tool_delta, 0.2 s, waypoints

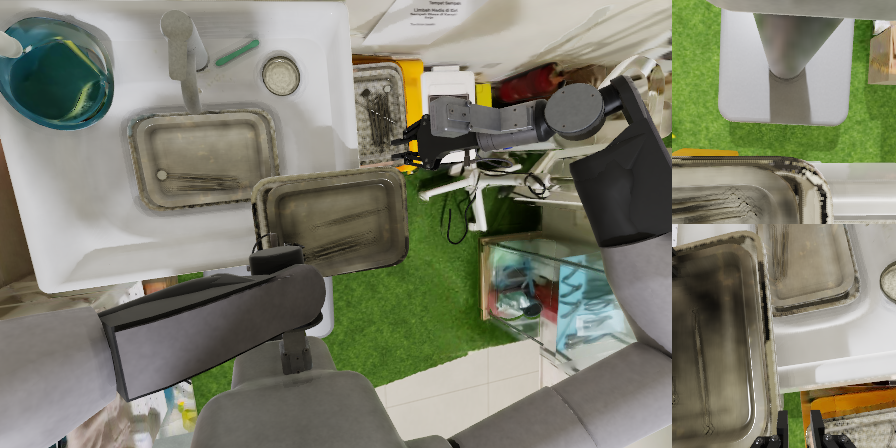R 245 583 30, -61 78 -15, 2 20 98, 16. L 31 630 -154, 1 100 -7, -99 0 -12, 29. Camera 738, 22 96 -16, 98 -22 0

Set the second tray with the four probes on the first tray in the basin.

R500500500499499500502 L499500508500500500471
